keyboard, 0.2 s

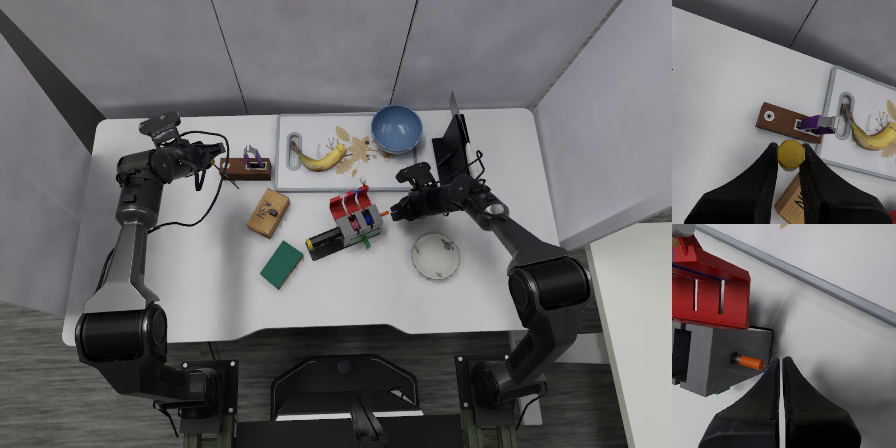R 147 927 327, -52 84 15, 78 39 50, 0. L -273 783 394, 11 84 53, 94 -27 23, 15. Camera 998, 0 95 30, 100 0 0

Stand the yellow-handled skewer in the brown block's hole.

L> d1 r6 w26 i3 e6 j8 x15
